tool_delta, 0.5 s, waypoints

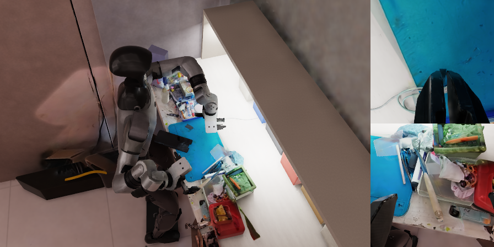R 27 1044 581, 72 59 37, 46 0 -89, 81. L 107 1166 898, 0 100 1, -100 0 0, 4. Camera 1196, 0 78 62, 100 0 0

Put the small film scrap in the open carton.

R500500500500500500500 L411524437487495557496
